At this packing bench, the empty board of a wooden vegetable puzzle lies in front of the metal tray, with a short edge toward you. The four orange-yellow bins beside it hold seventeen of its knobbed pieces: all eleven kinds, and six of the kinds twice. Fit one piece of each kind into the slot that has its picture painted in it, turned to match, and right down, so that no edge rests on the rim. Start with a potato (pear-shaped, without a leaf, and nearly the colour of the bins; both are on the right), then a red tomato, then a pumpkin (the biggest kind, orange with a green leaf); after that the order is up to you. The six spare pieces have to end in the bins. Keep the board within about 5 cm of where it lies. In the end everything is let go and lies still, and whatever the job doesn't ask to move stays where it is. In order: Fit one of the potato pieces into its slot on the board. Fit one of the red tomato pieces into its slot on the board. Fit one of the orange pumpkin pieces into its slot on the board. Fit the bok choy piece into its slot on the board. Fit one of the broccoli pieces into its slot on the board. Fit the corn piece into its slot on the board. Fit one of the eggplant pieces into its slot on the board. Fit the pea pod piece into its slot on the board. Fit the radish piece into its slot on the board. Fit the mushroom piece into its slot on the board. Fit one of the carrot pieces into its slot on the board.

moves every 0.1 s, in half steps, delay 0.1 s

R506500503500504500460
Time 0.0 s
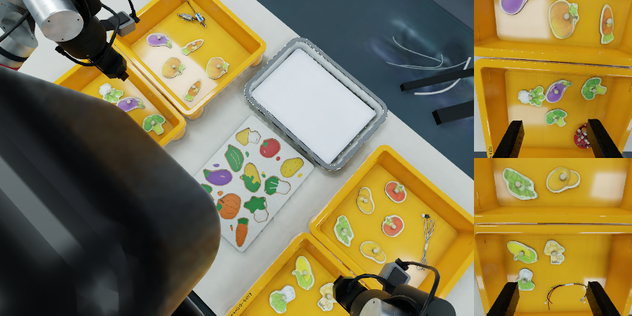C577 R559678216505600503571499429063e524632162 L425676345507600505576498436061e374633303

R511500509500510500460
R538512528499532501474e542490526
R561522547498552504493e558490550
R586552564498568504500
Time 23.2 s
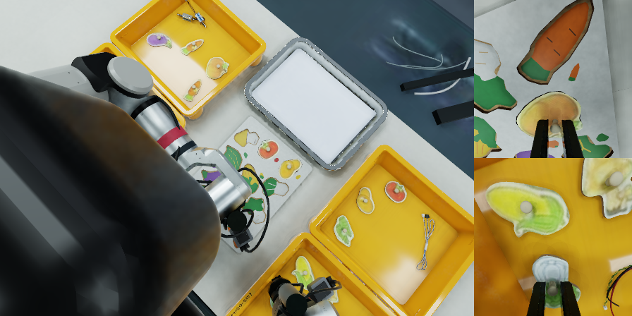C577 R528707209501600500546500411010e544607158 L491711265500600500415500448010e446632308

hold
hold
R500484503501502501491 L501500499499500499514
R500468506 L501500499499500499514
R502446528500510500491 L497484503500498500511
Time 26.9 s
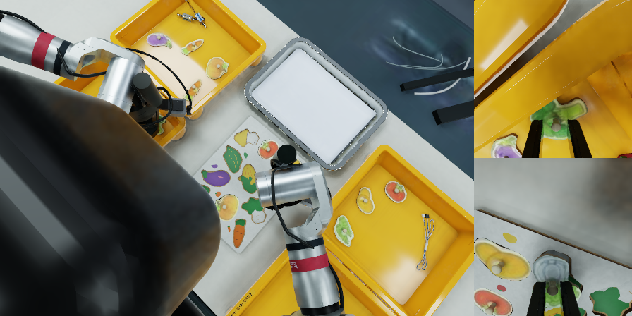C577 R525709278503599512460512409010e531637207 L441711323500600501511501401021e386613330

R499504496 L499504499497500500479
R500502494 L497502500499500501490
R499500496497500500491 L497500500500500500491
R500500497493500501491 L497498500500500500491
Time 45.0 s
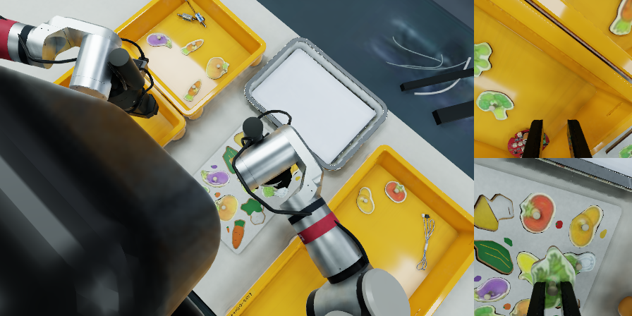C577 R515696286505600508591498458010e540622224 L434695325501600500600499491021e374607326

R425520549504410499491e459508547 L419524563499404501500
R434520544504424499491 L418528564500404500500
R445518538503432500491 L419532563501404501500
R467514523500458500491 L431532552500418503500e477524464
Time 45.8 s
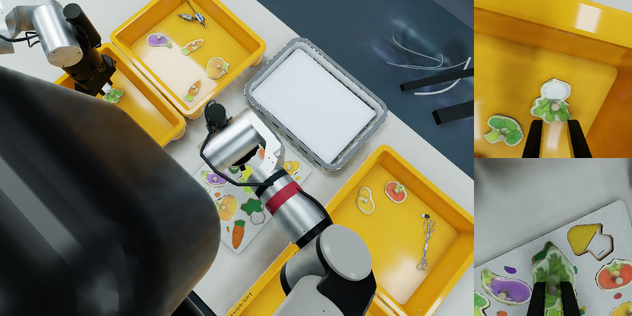C577 R497702298498599512594498535010e531623237 L408704346500600500551500586021e362607315

hold
hold
hold
hold
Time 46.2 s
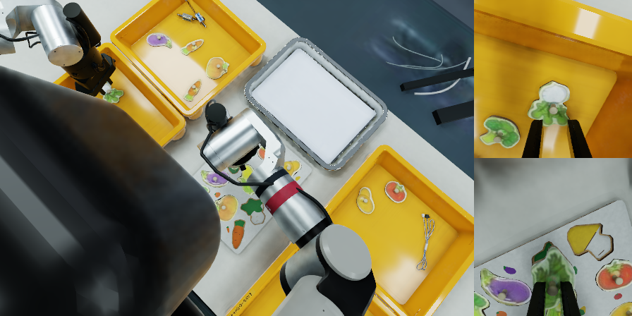C577 R497702298498599512594498535010e530623237 L408705346500600500549500587021e362608315

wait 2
R499508499 L500508500
R499514496 L499514499
R500518494 L499516499
R499520496501502499491 L500516500
R499516496 L501512501
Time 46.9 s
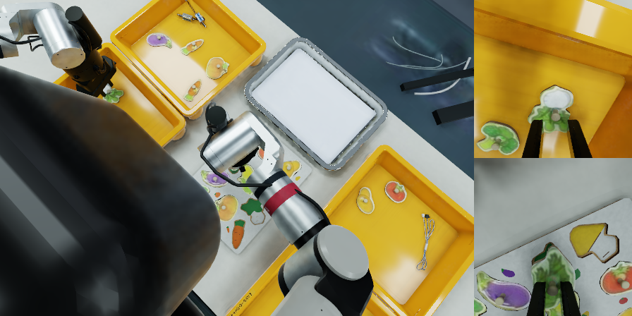C577 R497705298498599513594498535010e530624236 L407708346499600500549500587021e363610314

R499514496 L503512500
R501514499 L501514501
R500514497 L501512499
R500512497 L501508501
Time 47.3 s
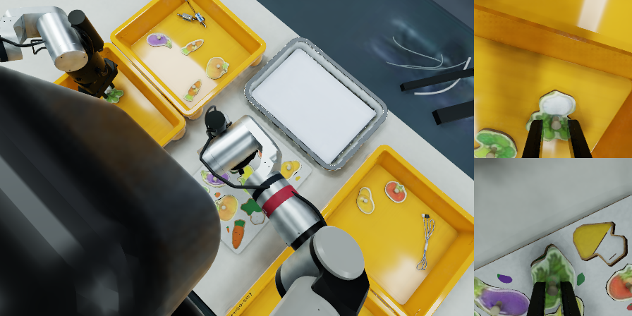C577 R496708297498599513594497535010e529625236 L407711346499600500549501587021e364612314

R502508496 L501504501501502499479
R502504496 L501502501501502499479
R502502496 L501500499499500499490
R502502496497500500491 L501500499499500499491
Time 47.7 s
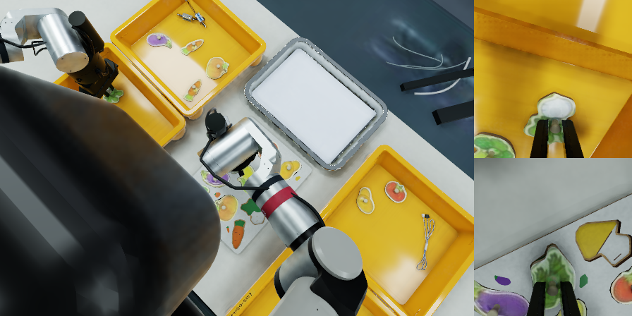C577 R496709296498599513594497535010e528625236 L407711346500600500549500587010e364612314

R502504496493500498491 L501496499500500500491
R502504496490500498491 L501492499500500500491
R501504499490500498491 L500486500
R501504499489500497491 L499482501
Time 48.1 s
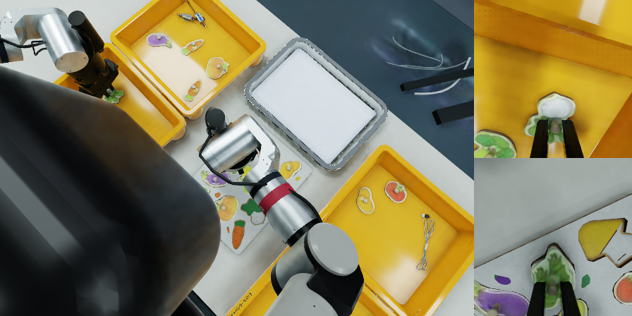C577 R496710296499600508594498535010e527625237 L407711346500600500549500587010e364612314

R501504499489500497491 L499480501
R501504499490500498491 L500480500
L501486501
L501494501
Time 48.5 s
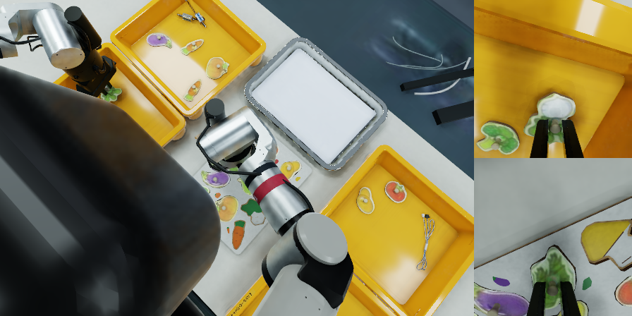C577 R496711296500600501593500536010e523624241 L407707346500600500549500587010e363609314

hold
hold
R503500500500502500514 L504478496500506500491
R501502499500502500514 L512460492500512500491
R503488497500502500510 L536440471500536500491
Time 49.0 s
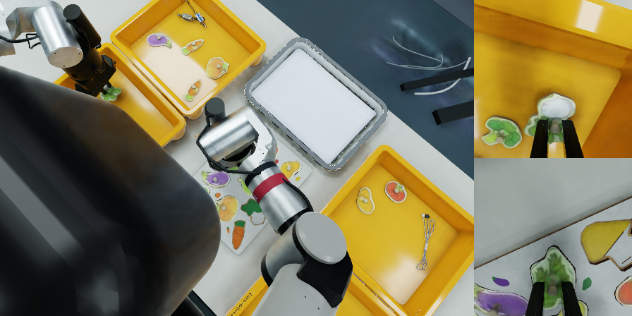C577 R496711296500600501594500535016e524624241 L408704345500600500552500586010e362607315

R503472497 L558428450499558501491
R510450488500512500500 L581448434497580500491
R519434474500524500500 L595474423497592500491
R537436451503540500500 L604488418499596501491e562564527
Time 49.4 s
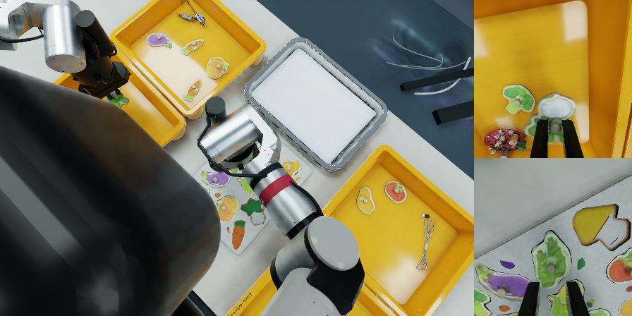C577 R498704293500600500596500528022e529623238 L421693334498600499585502553010e366603320

R548442432504552502500 L608496416499598501491e577584520
R559468414503560500500 L611498414497598500491
R563486410503566500500 L610496415497598500491
R563498404500568500500 L610498415499598501491
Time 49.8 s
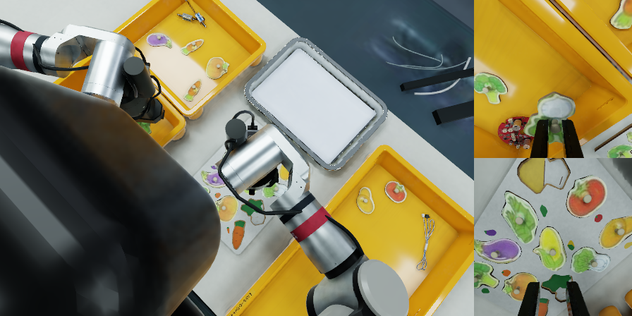C577 R509694278501600502599499487022e542621223 L442692317495600499598505482010e383617325

R565498405500570500500 L610498415500598503491
R563498404503570500500e521502380 L608502416501596501491
R565500405503570500500e513496377 L607506418501598501491
R565502403500570500500 L604510418501598501491e645504487
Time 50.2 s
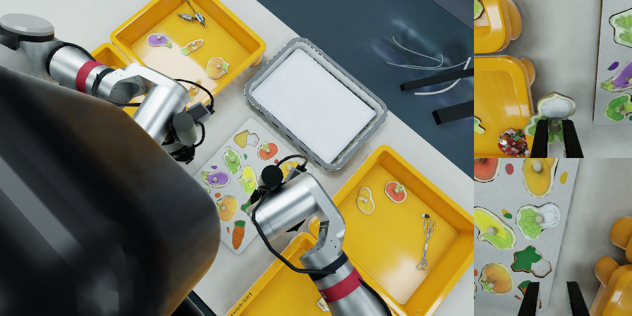C577 R522694258502600502579500439022e548621199 L464693299494600503561506421010e410628325

R566500404501570499500 L605512416503596500491e645490478
R563504404501570499500 L604516418504596502491
R563508404500570497500 L604518415504598502491
R565518403500570497500 L603518416504596499491
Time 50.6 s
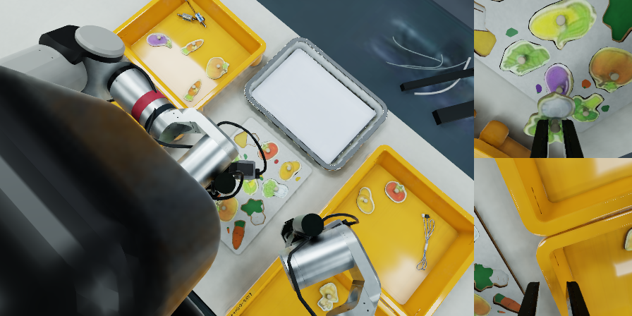C577 R536695238503600502537500407022e549615177 L485696282497600509492508401010e438628318

R565524403501568499500e477468415 L603518416504596499491
R563528404499566499500e473476429 L591518427503584500491
R559532411499564499500 L579516435501572499491
R546530432499550499500 L552516459501546499491
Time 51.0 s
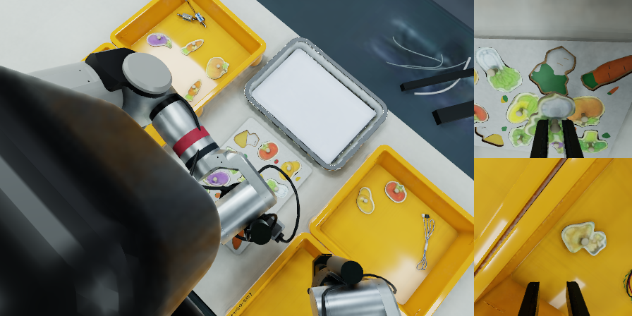C577 R549700219505600500487501401022e546608162 L505700265505599510432510428010e457625305

R534526446499538499500 L529512475501524499491
R518516472500522500500 L510510493501510499491
R509510486500508500500 L503506497
R503504500
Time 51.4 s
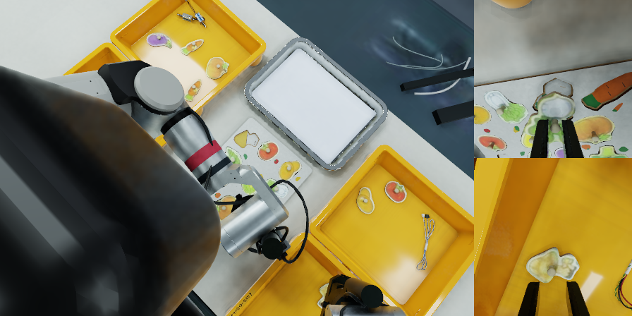C577 R555705210505600498465500406022e543606157 L511702261507599510421512440010e462623299

hold
hold
hold
R501508501 L501508501
R501514501 L501514501
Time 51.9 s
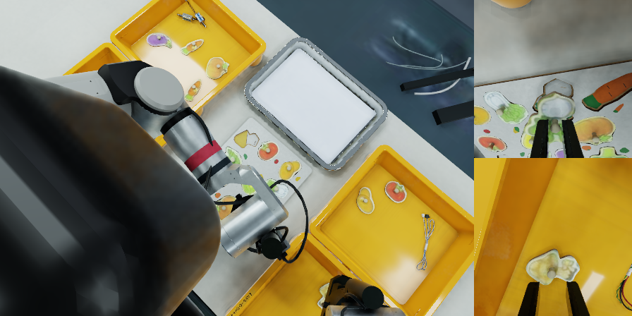C577 R556706210505600498464500407022e543607157 L511703261507599510421512440010e462624299

R500516503 L503516500
R500516503 L503518500
R500512503 L500514500
R501512501 L499512499
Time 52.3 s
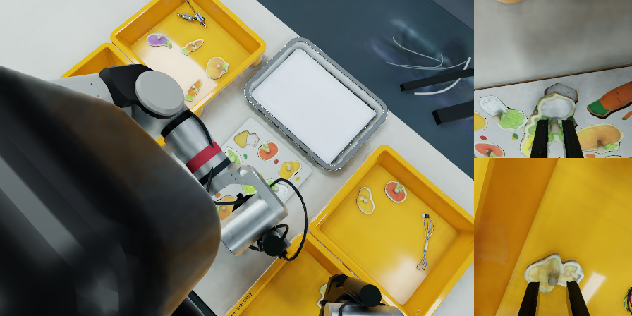C577 R556709210505600498464500407022e542609158 L511706262507599510421512440010e461625298

R501514501 L501514499
R500512500 L501514499
R499508501 L500510497
R500502503500500500478 L497506494
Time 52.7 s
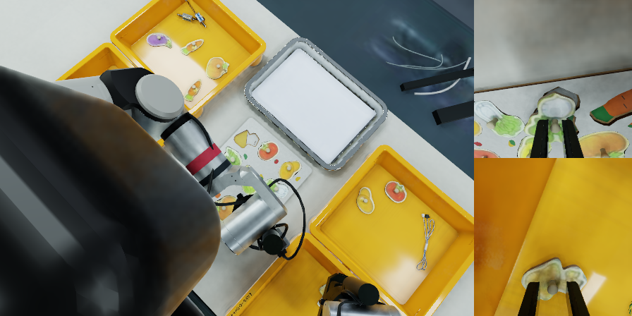C577 R556711210505600498464500407022e542611158 L511709262507599510421512440010e461625297

R501500501500500500478 L497504494
R501500501500500500491 L497502494499498501491
R500500500500500500491 L497502494497498503491
R500496500500500500491 L497502494494500506491
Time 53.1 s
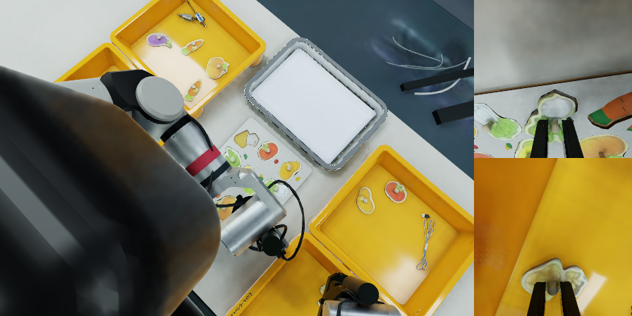C577 R556711210506600498464500407009e542611158 L511710261507599510421511440010e461626297

R500492500 L499502496491500505491e506492503
R500486500 L499502496491500505491e506490506
R499482499 L500502503493500507491
R499482499 L501502501491500505491
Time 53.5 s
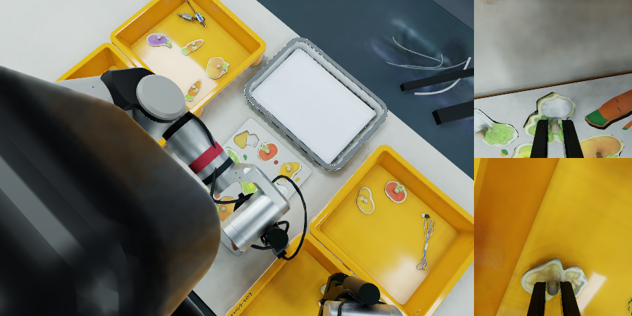C577 R556709210506600498464500407009e542610158 L510710260503600504420505440010e462625297

R500482500 L501502501493498504491
R501488499
R501496499
hold
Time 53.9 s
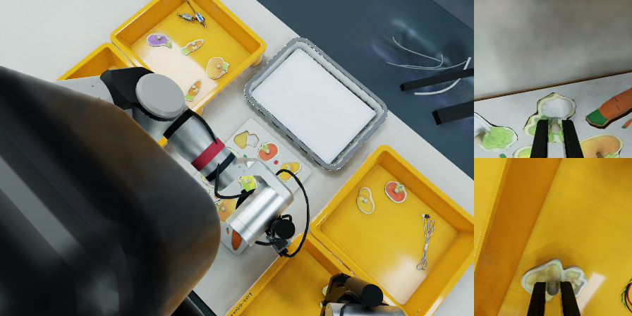C577 R556707210506600498464500407009e543608157 L511711260500600500421501439010e462625297

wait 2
L501502501499500501514
L501502501499500501514
R497480503 L497484503500498500511
R496462507500498500491 L496464504500494500500
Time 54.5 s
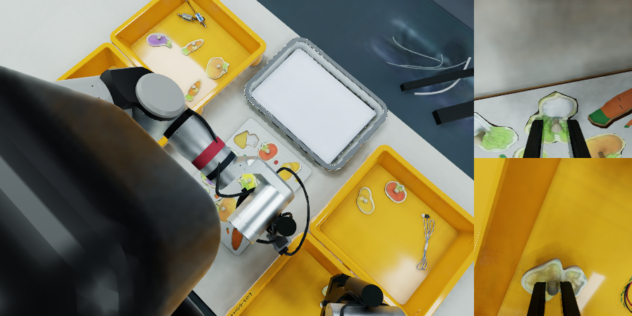C577 R556706210505600498464500407009e543607158 L510710261500600500421500439020e461624298

R486442535499480499491 L488440534500474500500
R473430559499466499491 L477426557500454500500
R457448597503450497491 L462438591501432499500
R445474616502438496491 L452454606499416499500
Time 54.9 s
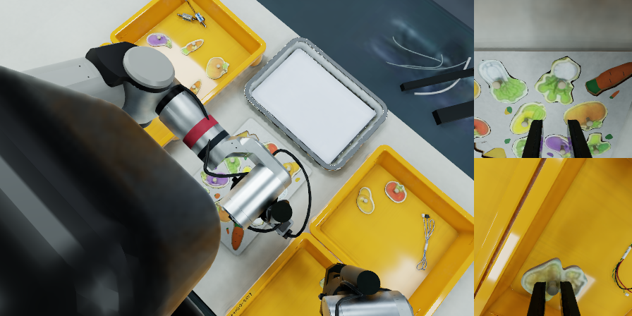C577 R551695219506600498481499402009e546606162 L506698269500600500441500420021e457622309

R436490633502432496491 L443478620500408500500
R439496636502430496491e497580610 L442494619500404500500
R437498634503432497491e491568616 L442502619500404500500
R437498634504432496491 L442500622500406500500
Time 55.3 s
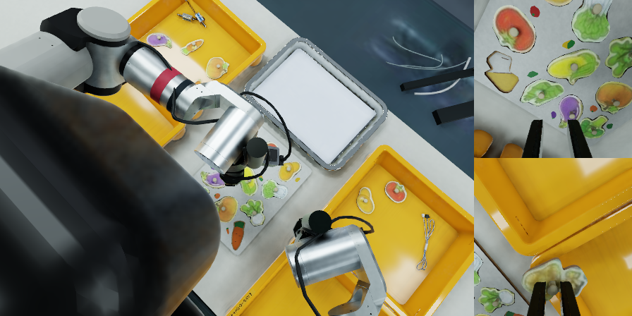C577 R539693245509600502531499405009e547619181 L495694294500600500507500400021e439621324

R440502632503432494491 L443500620500406500500e407508527
R439508630503432494491 L442500619499404501500e412508518
R439512630504432496491 L439502619499402501500
R437516631503432497491 L440500623500402500500
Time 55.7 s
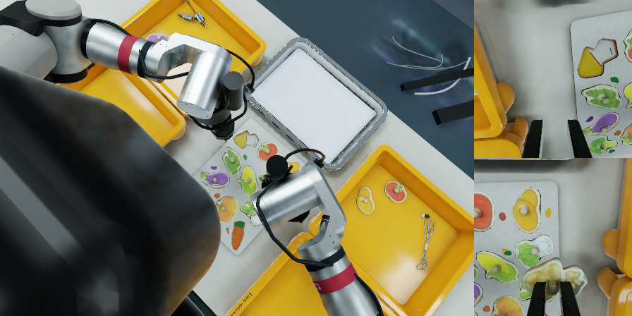C577 R526694272509599509574500432009e544626206 L483694319500600500571500430021e421622330

R439520630503434497491 L443502617500406500500
R437520629506434497491 L445504616500408500500
R445522613504440499491e437496590 L455526592500426500500
R454522599504448499491e436494580 L464548573500444500500e490522484
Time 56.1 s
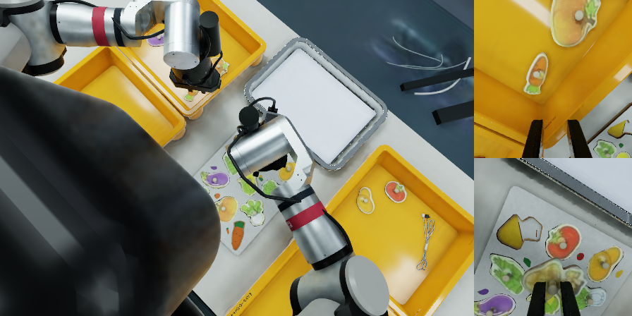C577 R513698298504599516597500476009e535625229 L472695343500600501600500491021e410620332

R470520564503470500491 L479554536499470501500e503530480
R484516535501484499491 L493550510497488500500
R495512513499494499491 L503526500
R498506504 L499508499
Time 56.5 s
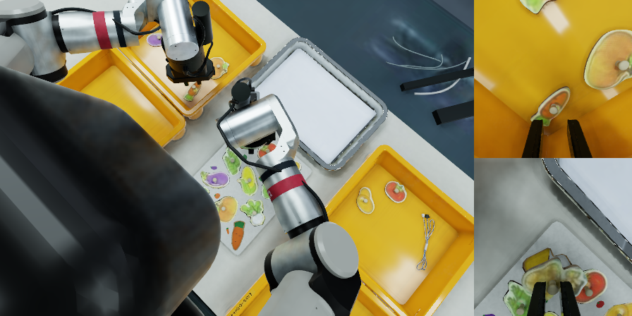C577 R507702310501598518600499497009e526624239 L468704350500600500599500511021e410623329

hold
hold
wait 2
R496508501 L501508499
R494514503 L501516499
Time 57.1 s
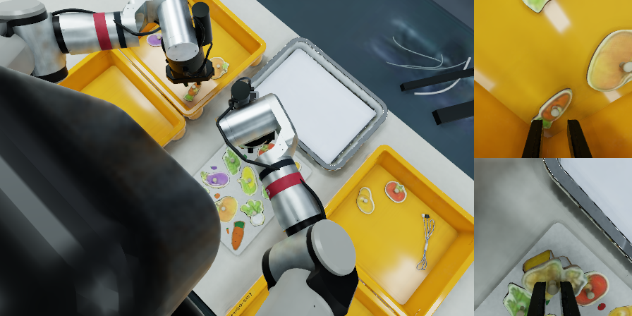C577 R507703310501598517600499497009e525624240 L468705350500600500599500511021e410624329

R494518500 L499518499
R496520498 L499518499
R496516498500502500491 L499514499
R499514499 L499514499
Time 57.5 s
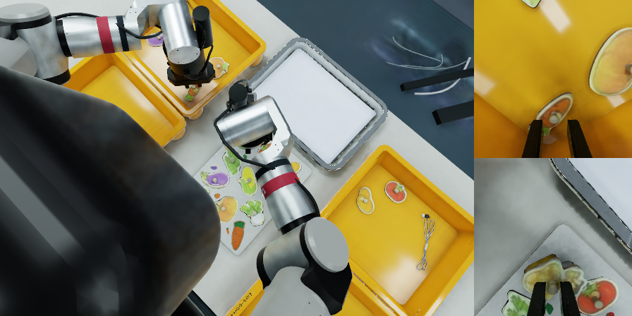C577 R506706311501598518600499497009e523625240 L468708350500600500599500511021e411625328

R499516499 L499514499
R499514499 L499514499
R499510499e504494504 L499510499
R502508496e508492503 L500506500500500500479
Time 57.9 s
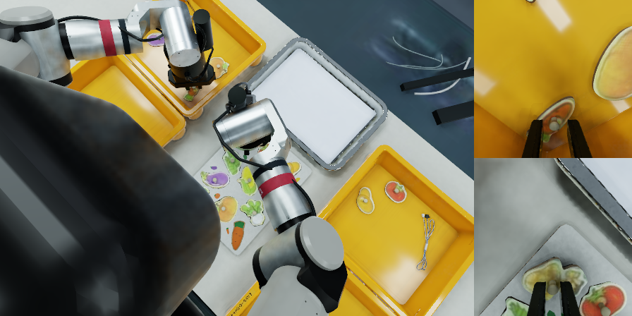C577 R505709311501598518600500496009e522626240 L468711350500600500599500511021e411626328

R504504496 L500502500500500500479
R503502494 L497502500500500500490
R499500496497500500491 L497502500500500500491
R500502494493500501491 L499498499500500500491
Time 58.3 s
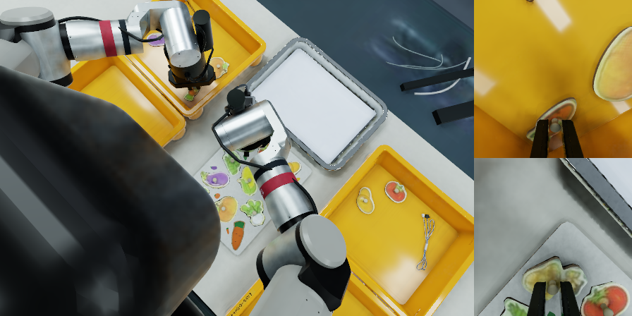C577 R505710310501598517600499497009e522625241 L468711350501600500599499511010e411626327

R500502497490500501491 L499494499500500500491
R501502499489502500491 L499488501
R501504499489500500491 L497482503
R501504499490500501491 L499480501
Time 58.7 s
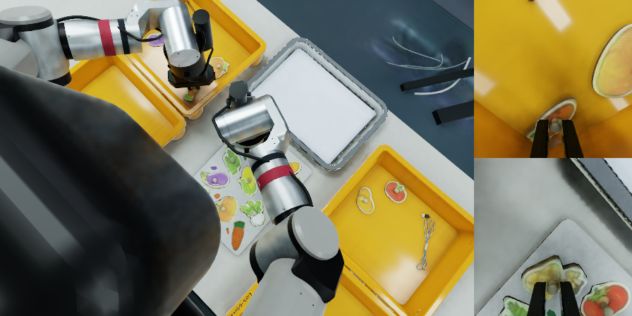C577 R505710310501599511600500497009e519624244 L468709350501600500599499511010e411626328

R500502500492502500491 L499480501
L499488501
Re501490507 L500494503
Re504492504
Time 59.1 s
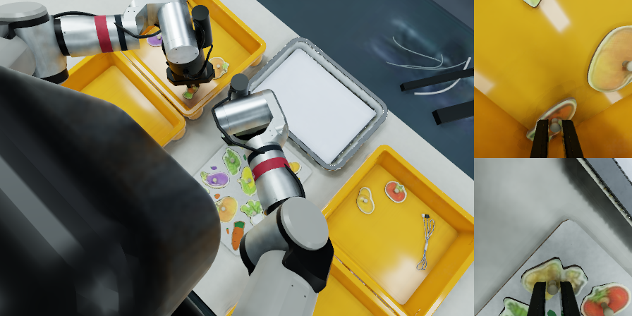C577 R505711310501600506600500496009e516622247 L468707350501600500599499511010e410625329

R503500497
R503500497
hold
hold
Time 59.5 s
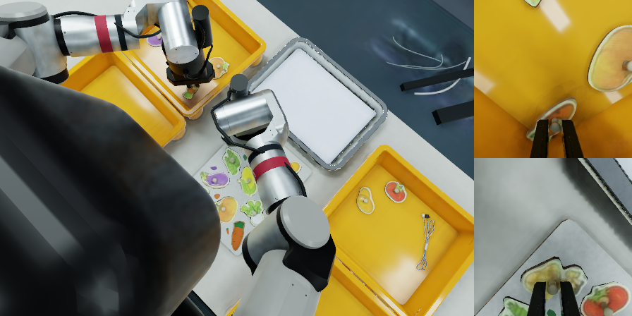C577 R505711309501600506600499497009e516622247 L468707350501600500599499511010e410625329

hold
hold
R500502500500500500514
R500502500500500500514
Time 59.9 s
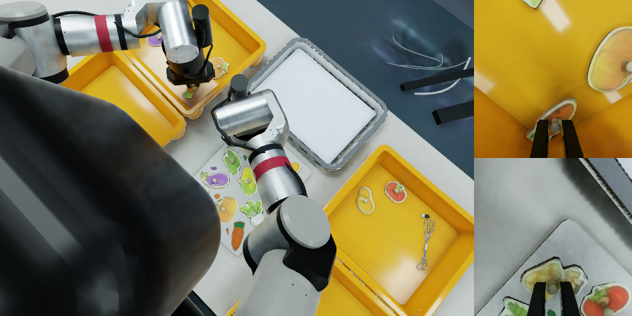C577 R505711309501600506600499496010e517621247 L468706350501600500599499511010e410624329

R503482494500500500511 L500480497500502500491
R504462490 L502460496
R524428464 L509440475501522501491
R537402440 L514430451501540501491
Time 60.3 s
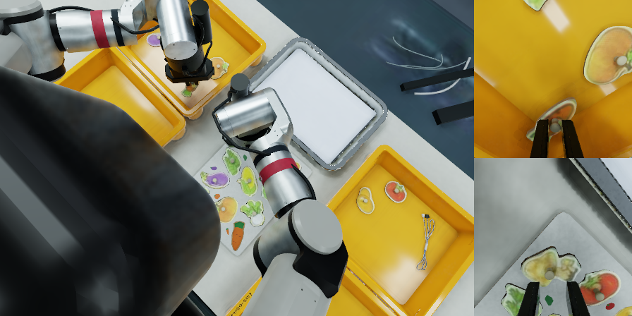C577 R506705307501600505600499496022e523620244 L468701348500600500600500508010e409623330

R553392414 L528452413503568500491
R559392394 L534480388504588502491
R567418384 L537496368503598503491
R568444386 L541498367503600500491
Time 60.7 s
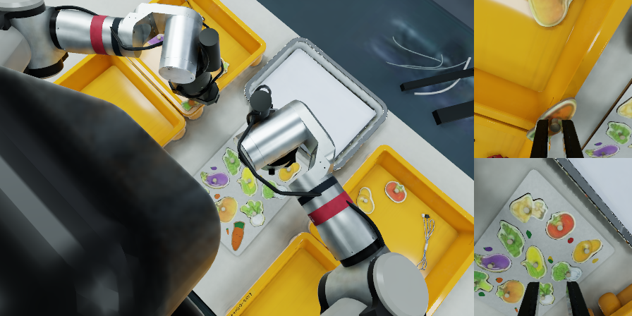C577 R518684288501600506600499496022e545613227 L474692330499600503590502457010e411621331

R568474383 L540500365504600499491
R568492383 L540500365504602499491
R567502381e526472368 L540504362503602497491
R567500381e513462369 L540508365503600497491
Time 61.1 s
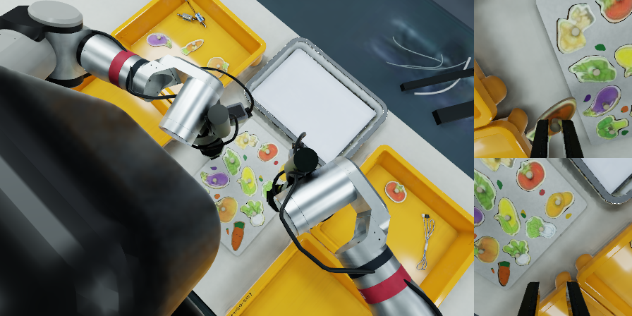C577 R532678263501600506600499497022e556605201 L482692303502600505536504407010e423624327

R567500381 L539514364503600497491
R568500380 L540516365502600496491
R569500381 L540522365500600494491
R567500384 L539524367500600494491
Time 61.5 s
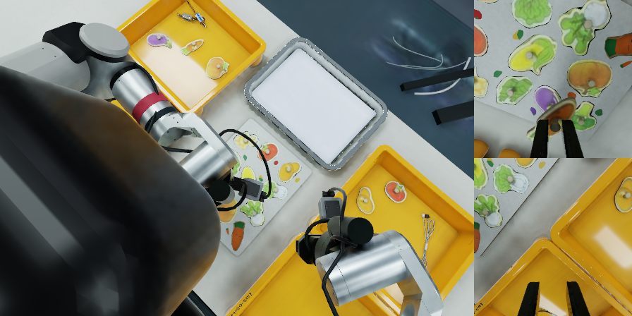C577 R546678239501600506600500497022e557592177 L490695275508600503463506407010e440627319

R555500404 L534524379502590496491
R544500419 L532524392500580497491
R528500451 L520522428499552499491e532508453
R515502475 L511518459499528499491e512510469
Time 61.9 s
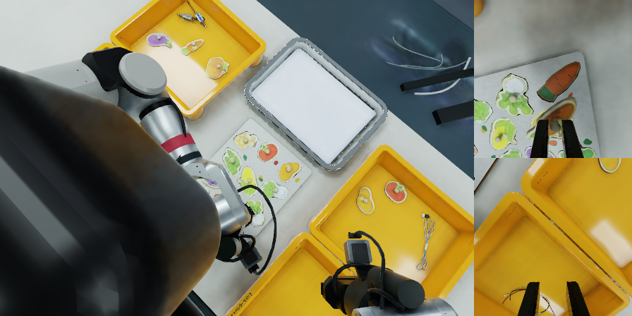C577 R556678221501600506600499497022e554576165 L497700251511599496416507447010e453627307

R503502494 L503514483500510500491
L500508492
L500506497
L500504494
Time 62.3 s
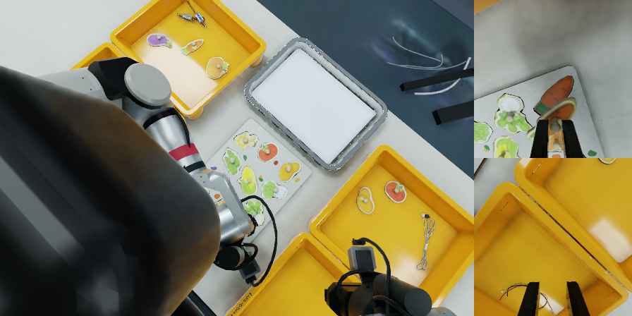C577 R557679219501600506600499496022e553574165 L498702248511599496412508453010e455628304

L500502494
L499500496
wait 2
L503504494
L504508493
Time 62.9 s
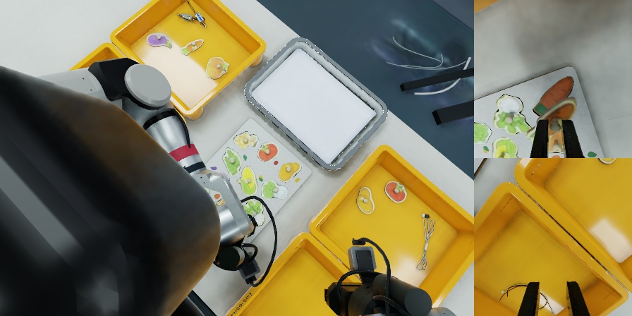C577 R557679219501600506600499496022e553574165 L498703248511599496412508453010e455629303

L506512492
L507514490
L506510492
L503512494
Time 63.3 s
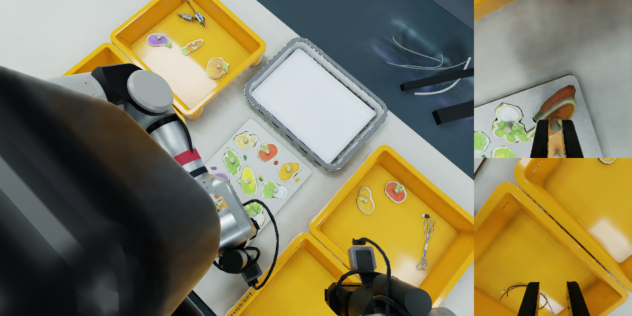C577 R557679219501600506600499496022e553574165 L499705246511599495412508453010e455629301

L504514493
L503510494499500499491
L503510497
L500512500
